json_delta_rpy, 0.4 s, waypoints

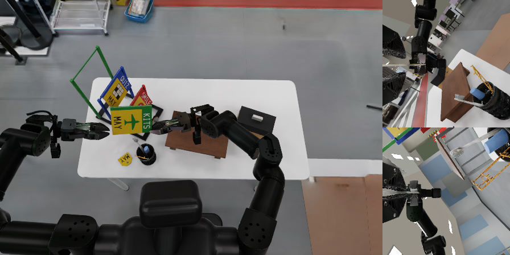R 430 109 298, -30 95 3, -78 -27 56, 4. L 401 282 342, 10 -94 -32, 79 28 -55, 24. Camera 35 -48 1315, 37 -1 -93, 2 -100 2

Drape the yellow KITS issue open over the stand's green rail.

{"right": {"rotation": {"roll": 0.0, "pitch": 0.1, "yaw": 0.0}, "grip": 0.00}, "left": {"position": {"x": -0.3, "y": -24.7, "z": -11.2}, "rotation": {"roll": -0.1, "pitch": 0.7, "yaw": -0.3}}}
